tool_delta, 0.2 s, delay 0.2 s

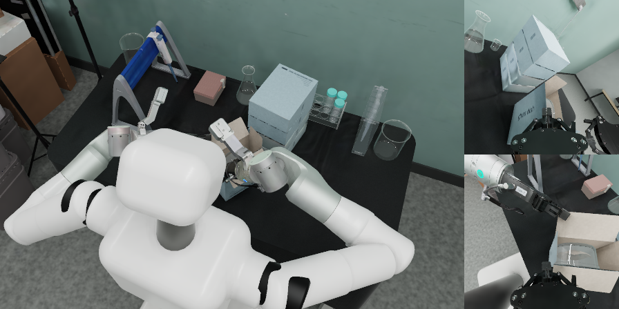R -28 1032 630, -45 75 49, 73 0 68, 0. L -71 1031 740, 92 30 27, 40 -70 -59, 1. Camera 1255, 0 83 55, 100 0 0

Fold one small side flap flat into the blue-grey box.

R522520518501500499500 L500500500500500500499
